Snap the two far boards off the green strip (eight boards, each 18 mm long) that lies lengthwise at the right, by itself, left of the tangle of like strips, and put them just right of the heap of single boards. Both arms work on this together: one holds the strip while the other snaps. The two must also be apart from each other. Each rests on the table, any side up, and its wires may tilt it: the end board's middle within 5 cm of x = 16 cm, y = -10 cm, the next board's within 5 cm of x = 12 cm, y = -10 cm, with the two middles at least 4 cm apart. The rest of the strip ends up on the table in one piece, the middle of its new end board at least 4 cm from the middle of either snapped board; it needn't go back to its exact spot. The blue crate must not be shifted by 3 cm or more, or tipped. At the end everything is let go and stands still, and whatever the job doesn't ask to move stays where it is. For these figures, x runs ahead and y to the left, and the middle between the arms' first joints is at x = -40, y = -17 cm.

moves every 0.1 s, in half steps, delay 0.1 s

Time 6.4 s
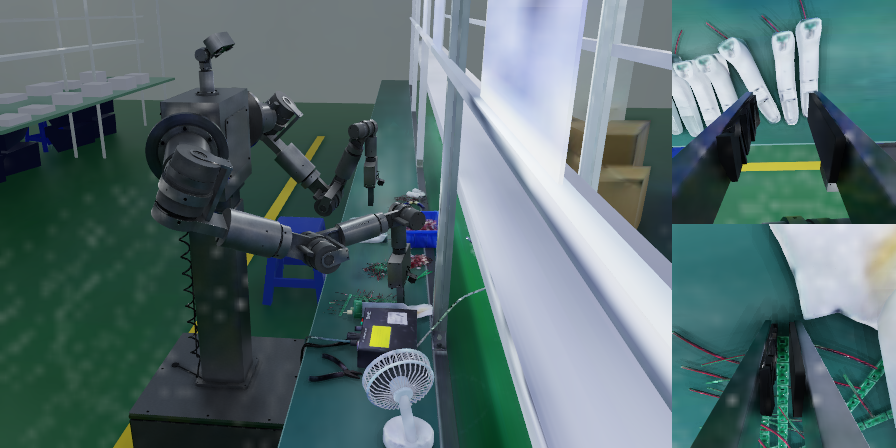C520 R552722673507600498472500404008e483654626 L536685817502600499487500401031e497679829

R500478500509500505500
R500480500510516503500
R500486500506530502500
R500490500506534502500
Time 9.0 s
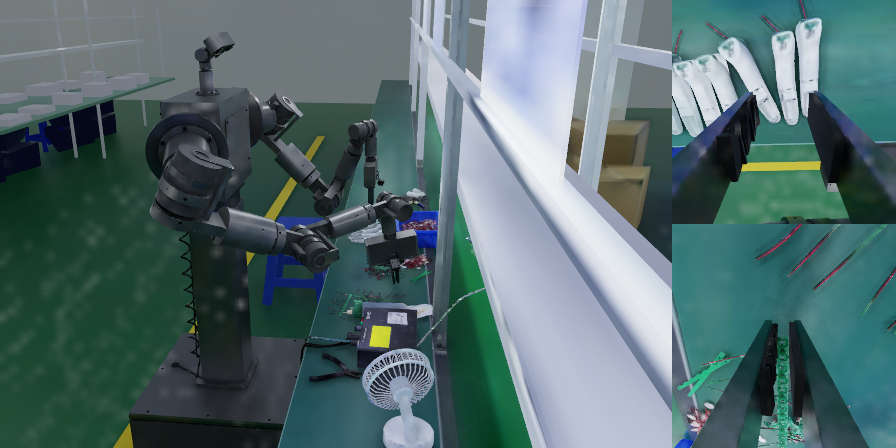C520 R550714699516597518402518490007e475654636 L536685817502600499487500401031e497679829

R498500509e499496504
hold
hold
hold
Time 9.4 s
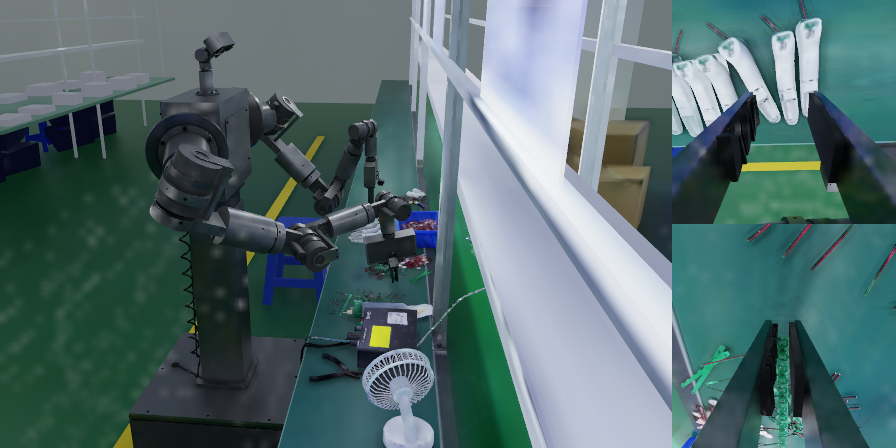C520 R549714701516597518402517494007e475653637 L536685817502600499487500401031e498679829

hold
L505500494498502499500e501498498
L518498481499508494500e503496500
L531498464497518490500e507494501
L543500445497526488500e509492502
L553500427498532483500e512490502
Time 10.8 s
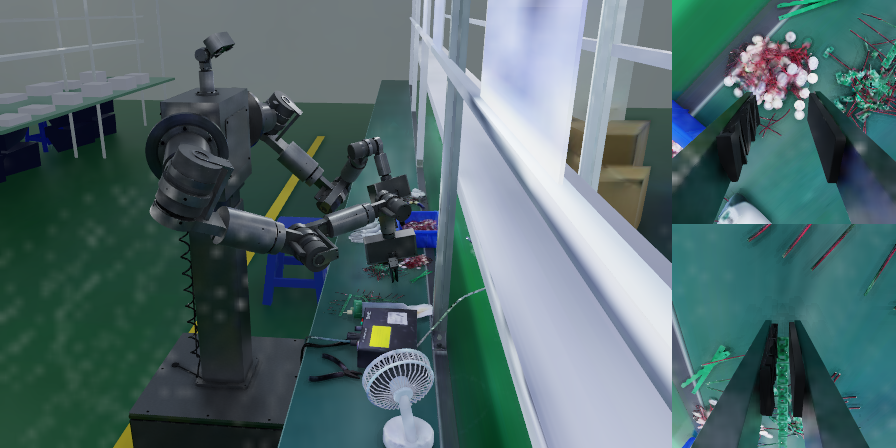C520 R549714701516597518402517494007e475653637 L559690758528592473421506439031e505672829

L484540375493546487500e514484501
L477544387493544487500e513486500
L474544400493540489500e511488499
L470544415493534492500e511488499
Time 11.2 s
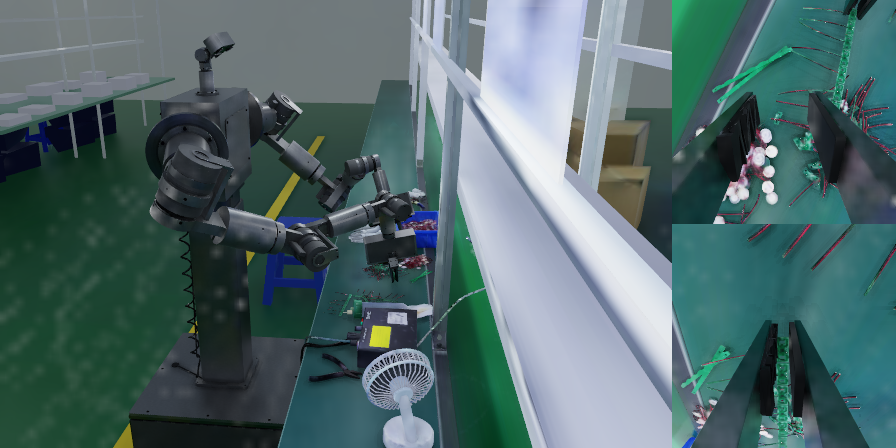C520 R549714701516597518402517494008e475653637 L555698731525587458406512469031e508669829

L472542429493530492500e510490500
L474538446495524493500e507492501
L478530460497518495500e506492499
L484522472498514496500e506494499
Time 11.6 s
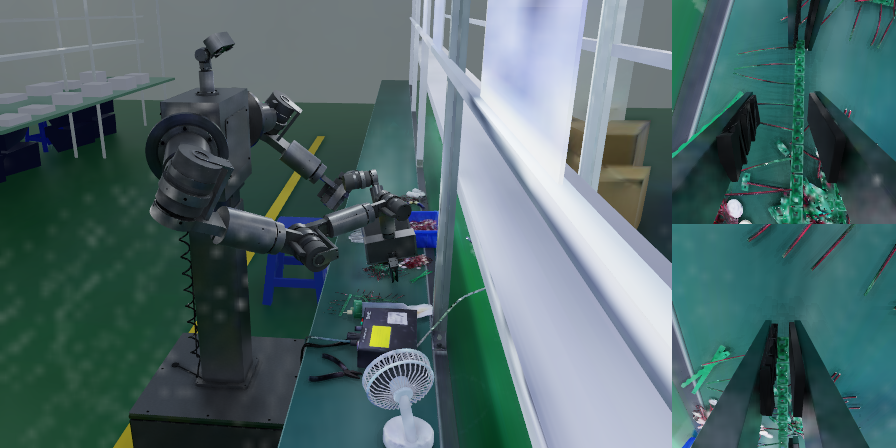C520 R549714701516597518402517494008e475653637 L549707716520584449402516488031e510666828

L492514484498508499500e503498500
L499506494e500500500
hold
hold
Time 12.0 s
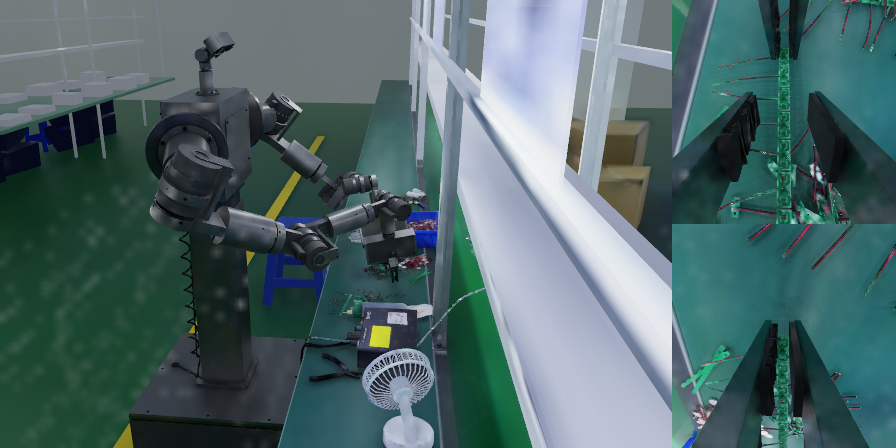C520 R549714701516597518402517494008e475653637 L548709714518583447402517493031e510666828

hold
hold
L500502497500500500489
L500504497500500500489
L500506497
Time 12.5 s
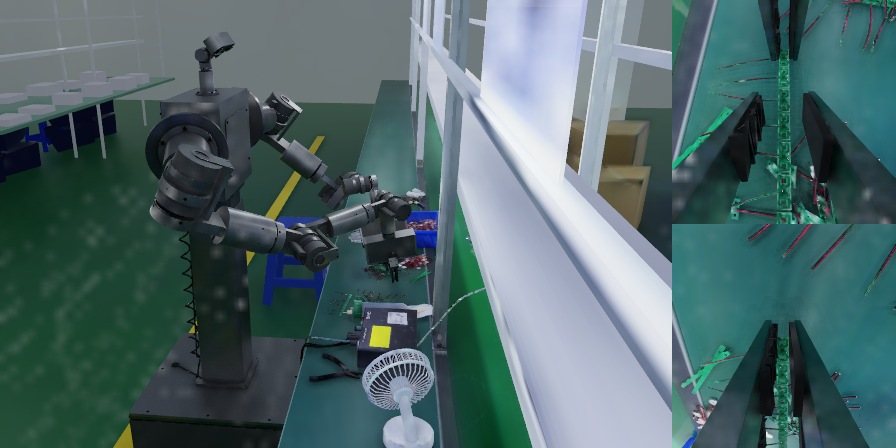C520 R549714701516597518402517494008e475653637 L548709713518583447402517493023e510666828

L502506497
L502504497
L500504497
hold
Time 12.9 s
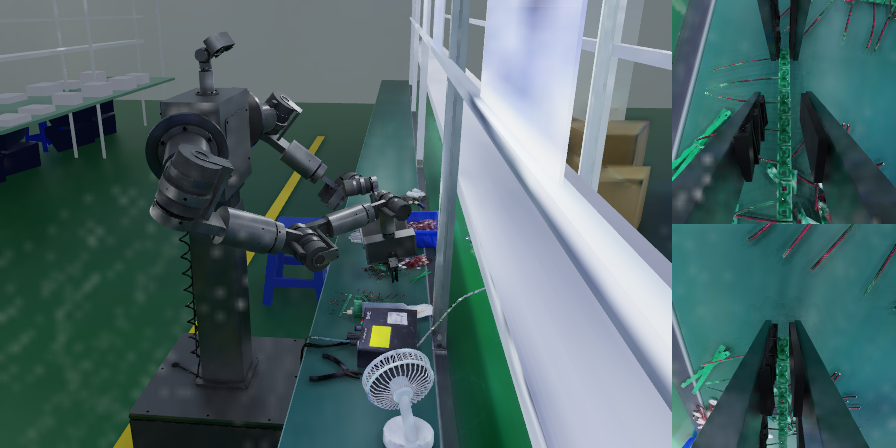C520 R549714701516597518402517494008e475653637 L548710713518583447402517493021e510666827

L501504498
L501504498
L500504497
L500504497498502499500
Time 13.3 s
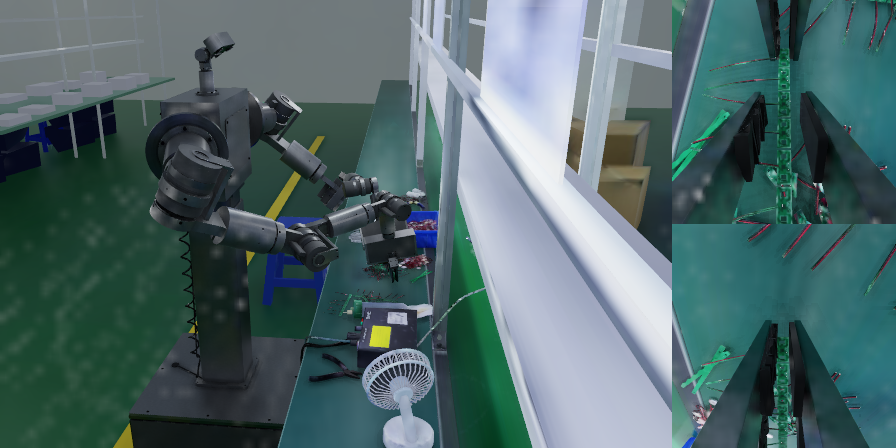C520 R549714701516597518402517494008e475653637 L548711712518583447402517493021e510666827

L500504497
L501506498
L501504498
L501504498
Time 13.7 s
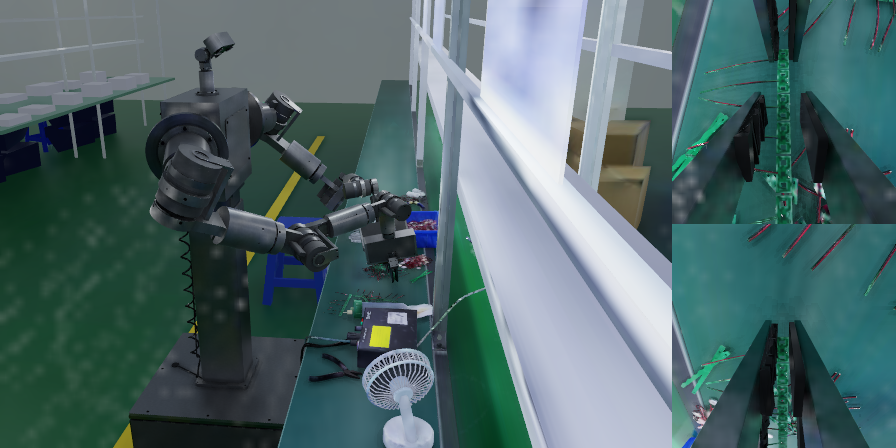C520 R549714701516597518402517494008e475653637 L548712712518583447402518494021e510667827

L501504498
L500502500500500500479
L500500500500500500479
L500500500500500500494
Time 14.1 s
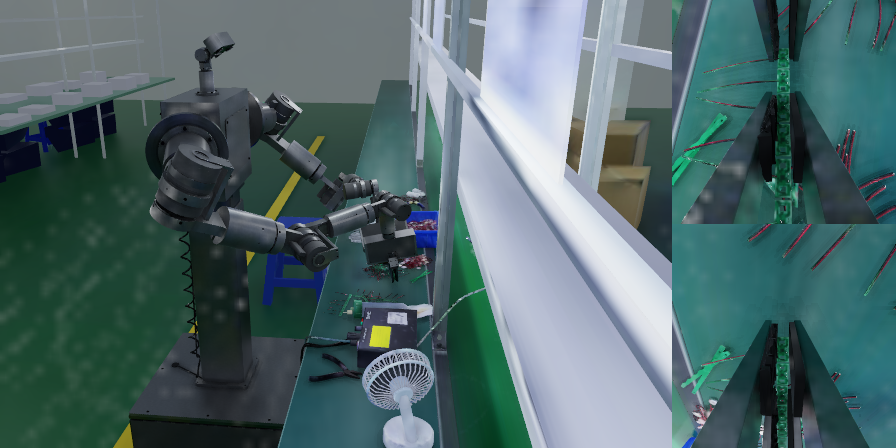C520 R549714701516597518402517494008e475653637 L548713711518583447402518494007e509667827

L500500500500500500494
L500500500500500500494
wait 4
R500502500516498502495
R500506500532496502495
R501510498536494503495
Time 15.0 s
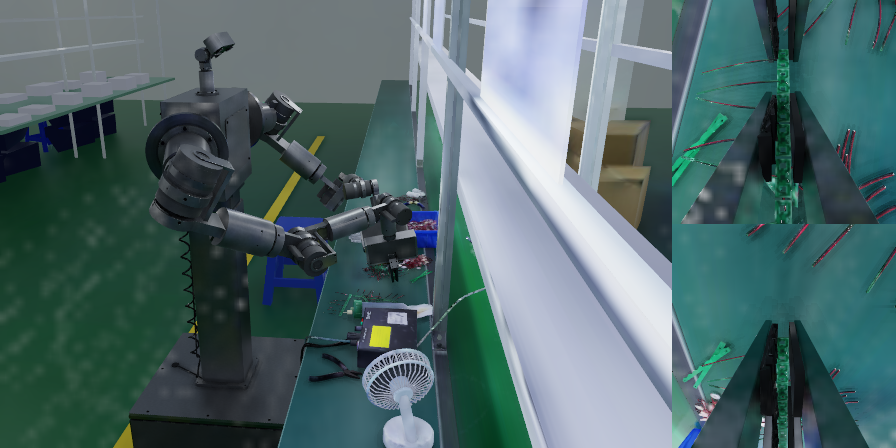C520 R549714701515595527402517494007e474656635 L548713711518583447402518494007e509667827

R500510497536494503505
R500508497536494503500
R500508500536494503500
R500508500538496504500
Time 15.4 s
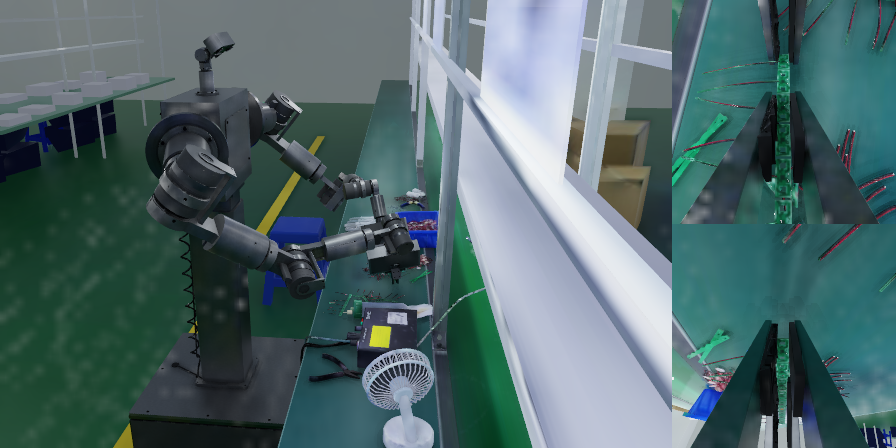C520 R549716701511584553402517493007e470666627 L548712711518582447402518494008e509667827

R500508500538494504500e493528461
R502510488520496501500e499518469
R503510474
R510504485489504501500
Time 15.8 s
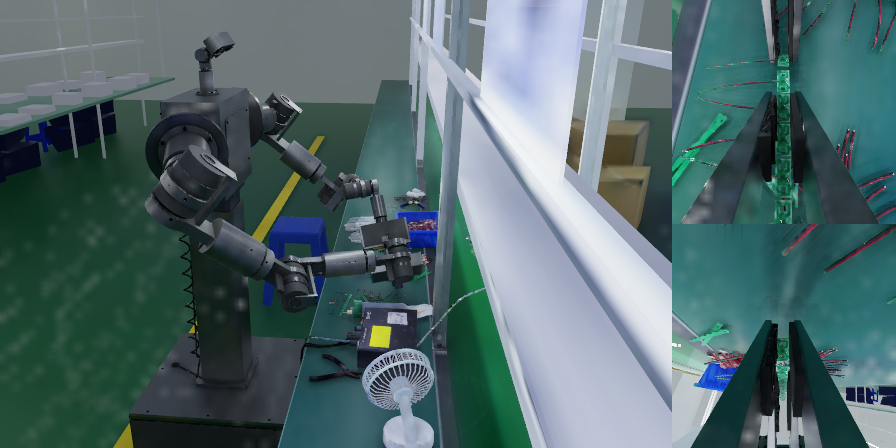C520 R550717700508572569402517494007e469671621 L548713711518583447402518494008e509667827

R520500498477510500500
R522498505474510497500
R520500503476508499500
R520500503476508499500
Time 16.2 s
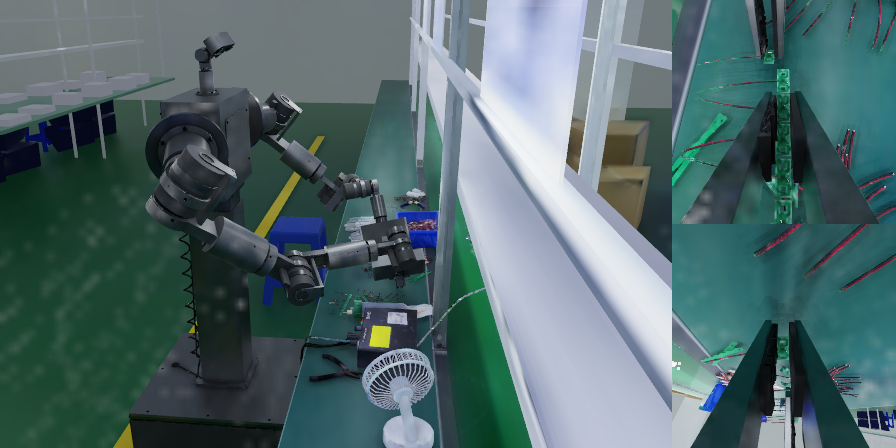C520 R553718699512582555401516497007e471667624 L548713711518583447402518494008e509667827

R520500503476510499500
R518506504476510499500
R513512503476508499500
R506508502486504499514
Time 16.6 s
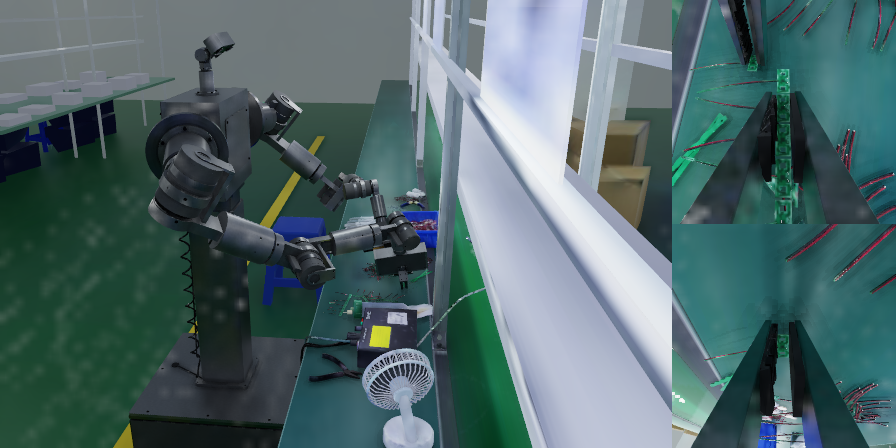C520 R557720699516591538401517502007e476660629 L548713711518583447402518494008e509667827

R500500503496500499511
R492492504496498499500
R486484504492498501500
R482482506490496500500
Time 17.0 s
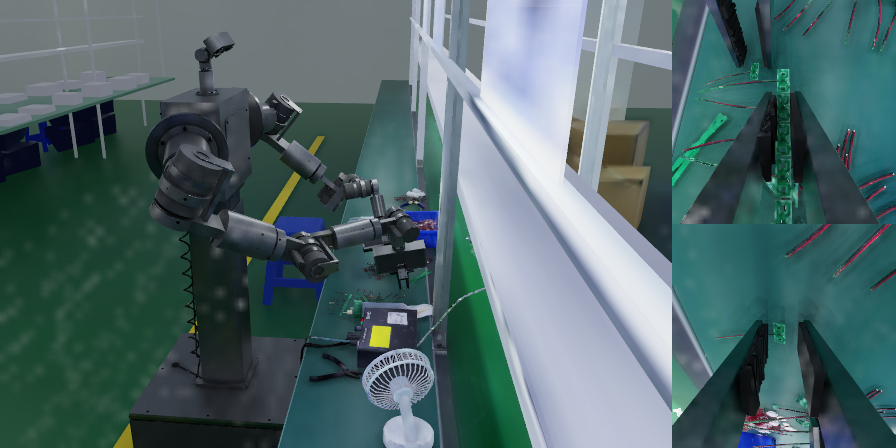C520 R557719700517593532402517501019e477657631 L548713711518583447402518494008e509667827

R481482508490496500500
R479484507490496500500
R481482508491496498500
R481484508490496500500
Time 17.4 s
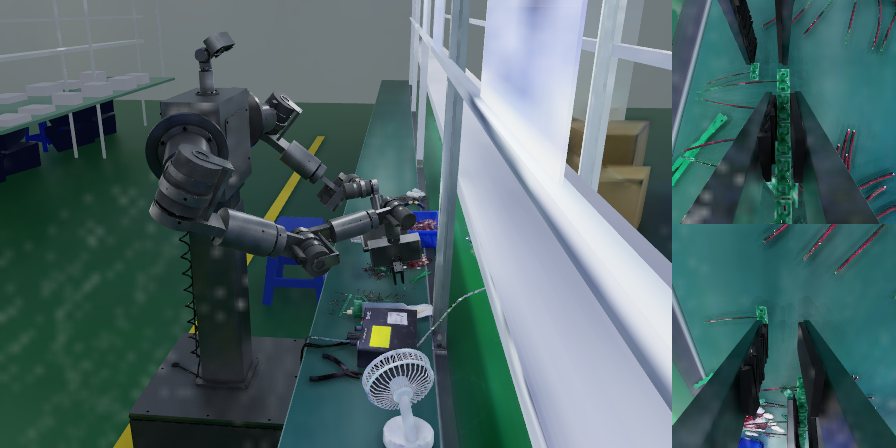C520 R552716701516596525402517497019e476655634 L548713711518583447402518494008e509667827

R479484507490496500500
R488490506
R498498503
Re506500492
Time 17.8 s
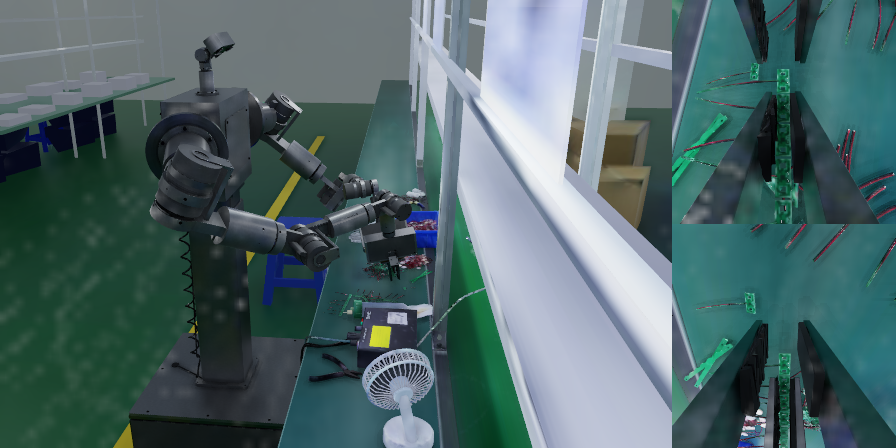C520 R549713702516597520402517494019e475653637 L548713711518583447402518494008e509667827

hold
hold
hold
hold
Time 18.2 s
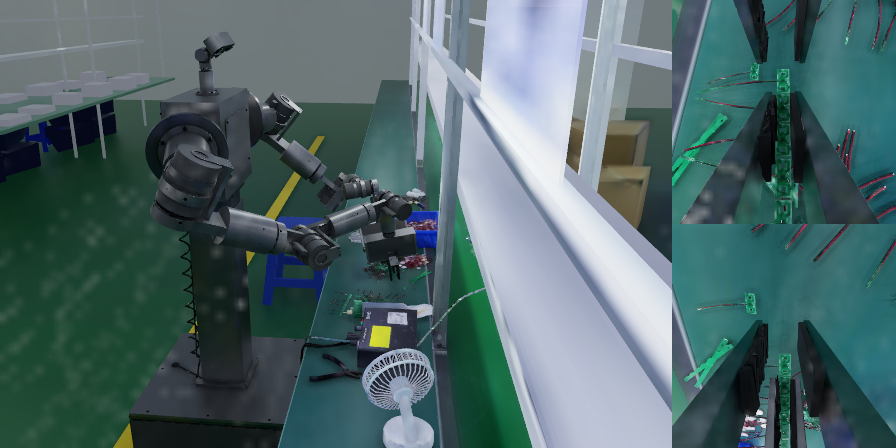C520 R549713702516597520402517494019e476653636 L548713711518583447402518494008e509667827

hold
hold
hold
R498502506497500500500 L500500500500500500505
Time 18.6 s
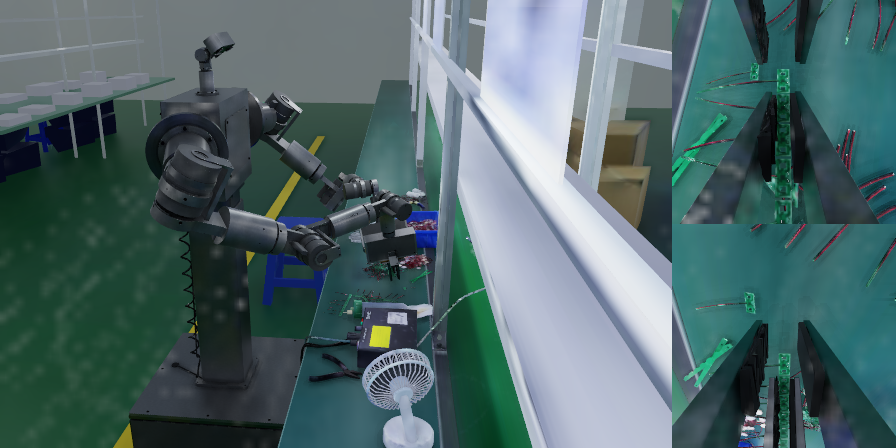C520 R549713702516597520402517494019e476653636 L548713711518583447402518494008e509667827

R498502512496500499500
R499500514
R499502514497500500500
R498502512
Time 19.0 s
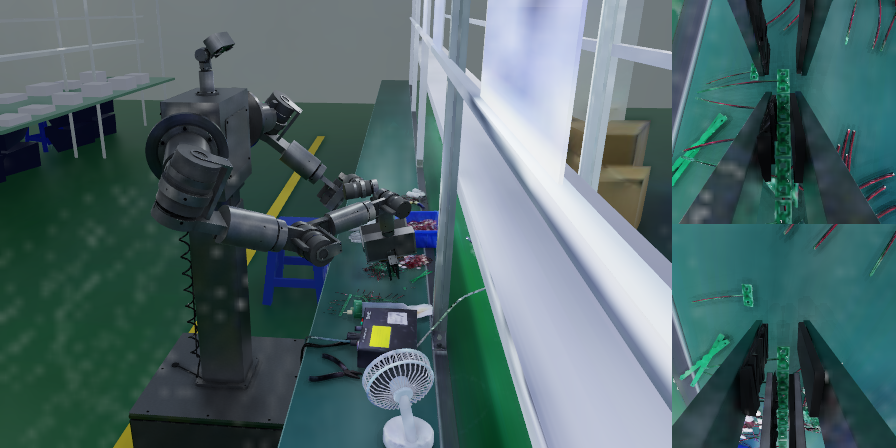C520 R549714704516597518402517493019e477651638 L548713711518583447402518494008e509667827

R500500510
R501502506500500500495
R499500502500500500495
R500500500500500500492
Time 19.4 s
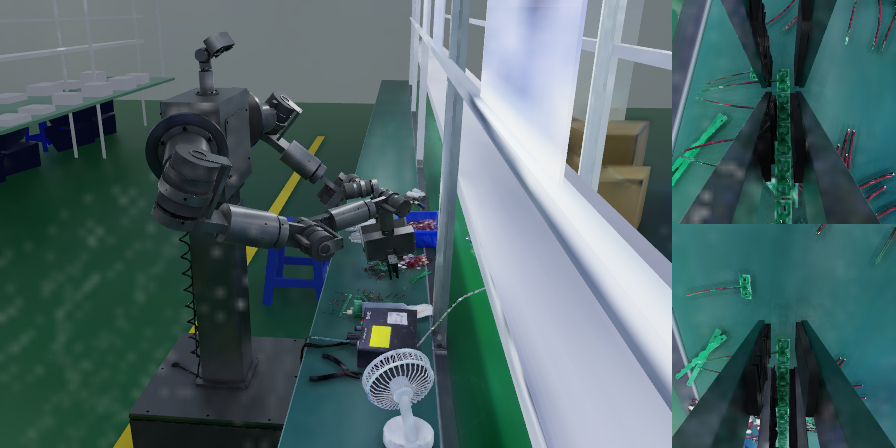C520 R549714706516597517402517493015e477649639 L548713711518583447402518494008e509667827

R500500500500500500493
R500500500500500500495
R500500500500500500495
R500500500500500500495
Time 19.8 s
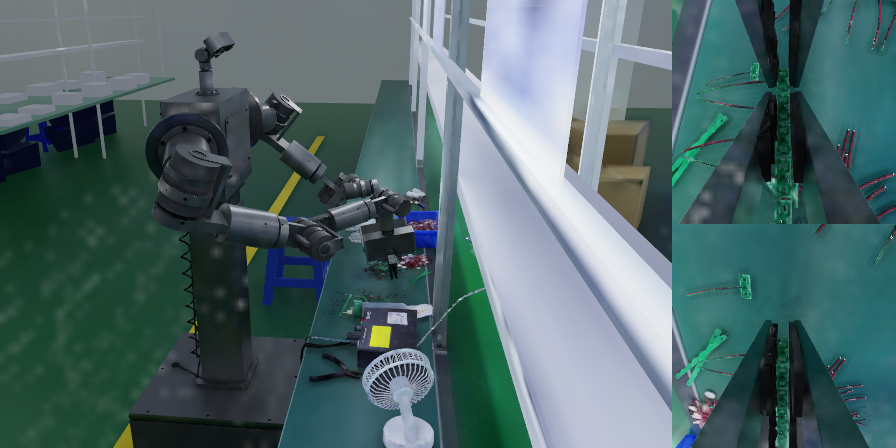C520 R549714706516597517402517493007e477649639 L548713711518583447402518494008e509667827

R500500500500500500495
R500500500500500500505
R500502500516498500500
R502504501532494502500
R500510500538494504500
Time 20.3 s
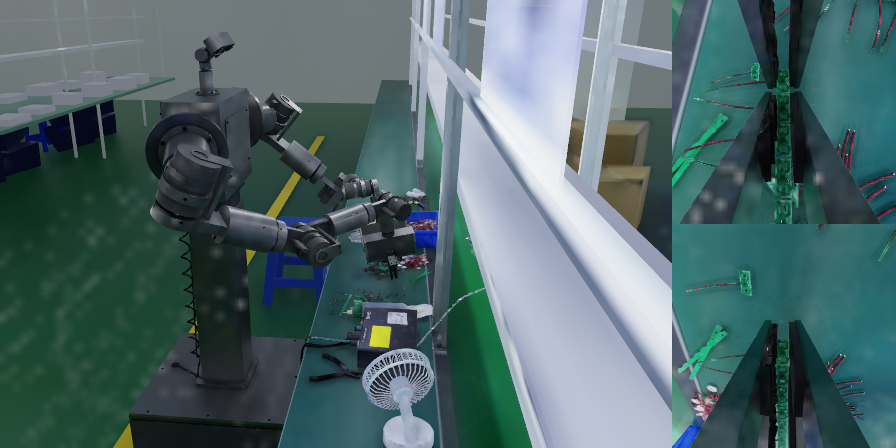C520 R549714706515595526402518493008e476653636 L548712711518582447402518494008e509667827

R500508500536494503500
R500508497536494503500
R501508498536496503500
R500508500536496503500
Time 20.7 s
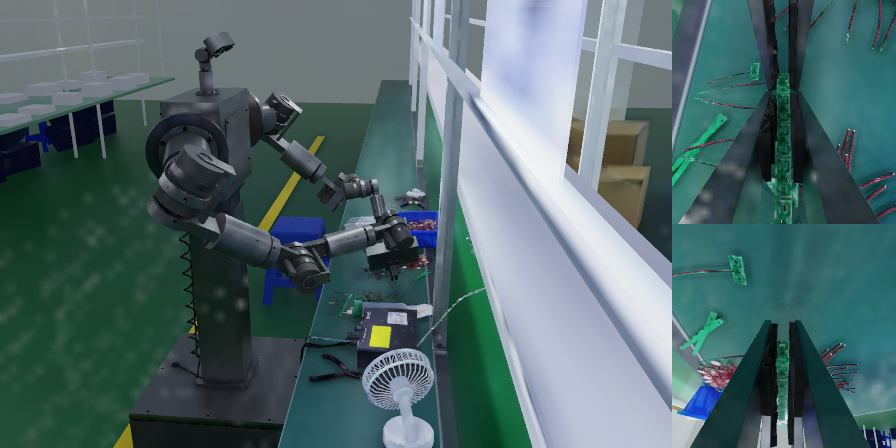C520 R549715707512585552402518493008e472664628 L548713711518583447402518494008e509667827

R500508500538494504500e493530461
R502508488520496503500e498520468
R503508474
R498504486496500499500 L491500495496494502500
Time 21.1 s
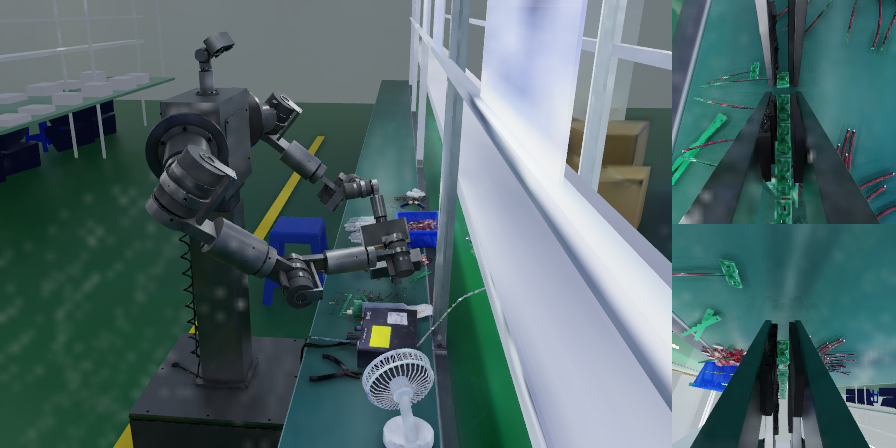C520 R549716705508573568402517493008e470669622 L548713711518583447402518494008e509667827

R495502496490498500500 L479500491492488504500
R493502499487498500500 L475502490490488503500
R494500501490498500500 L476504491490488503500
R493500502490498500500 L476504491491486505500
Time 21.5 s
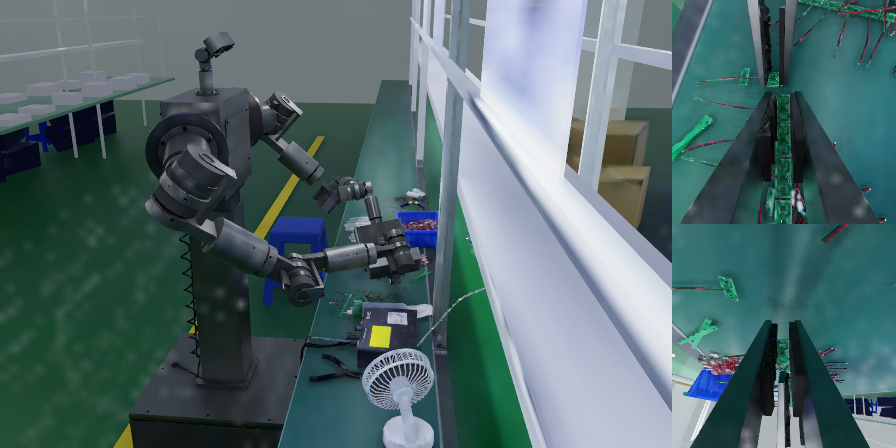C520 R548717704507578563402517491008e471669622 L545713710521580443402515485008e505671828

R494500501487498500500 L476504491491486505500
R494500501487498500500 L476504491490488503500
R494502501490498500500 L476504491490488503500
R493502502490498500500 L475504490490486503500
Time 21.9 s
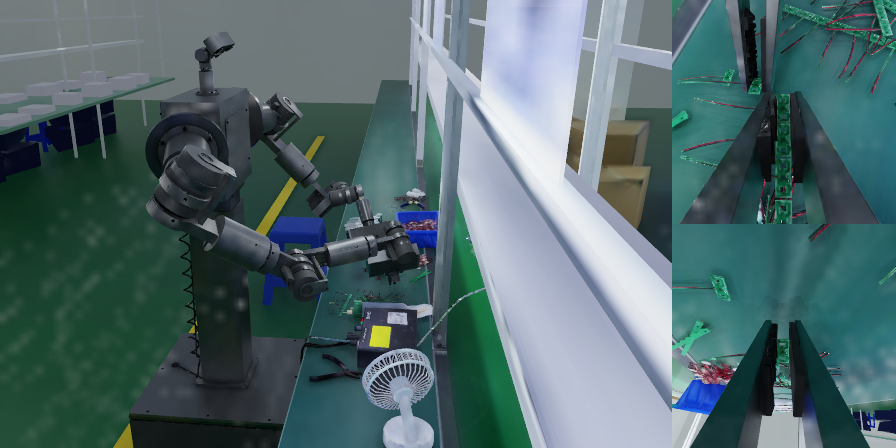C520 R547717704506583556402516488008e472667624 L540713708525576440404511474008e499676829

R494502501487498500500 L475504490490486503500
R494502501487498500500 L475506493491488505500
R494502501490498500500 L476508491491488505500
R494502501490498500500 L476508491490486503500
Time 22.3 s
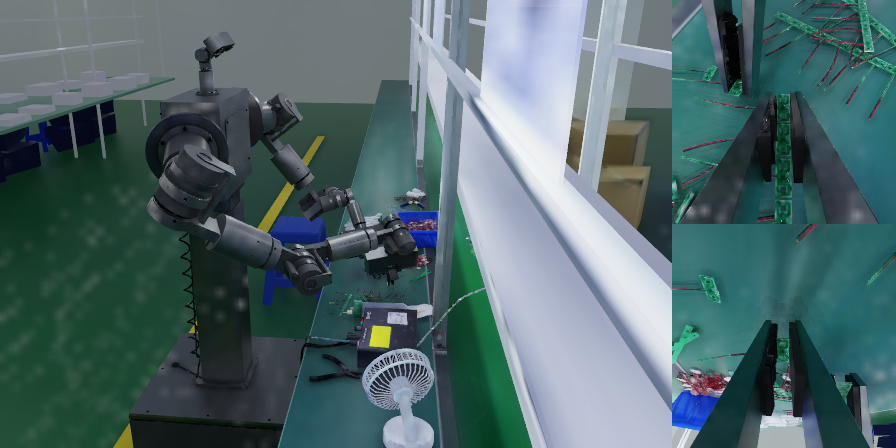C520 R546718704506588548402514486008e473664626 L535714706530572437407506464008e491682829

R494502501489498501500 L476508491490486503500
R496504502489498501500 L476510491492488504500
R497504500488498498500 L478512493492488504500
R497504500488498498500 L482516494493492502500
